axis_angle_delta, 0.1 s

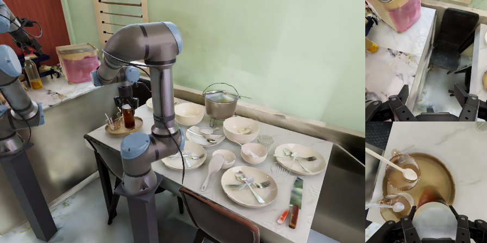R 385 -118 124, 1 0 -100, 11 -99 0, 63. L 376 449 418, 47 -1 -88, 2 -100 2, 88. Camera -670 -816 769, 82 28 -50, 33 -94 0

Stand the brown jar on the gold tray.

right position: -0.1 0.0 -1.3; rotation: -0.69 0.39 -0.60 0.2; gripper: 2.3
left gripper: 8.8
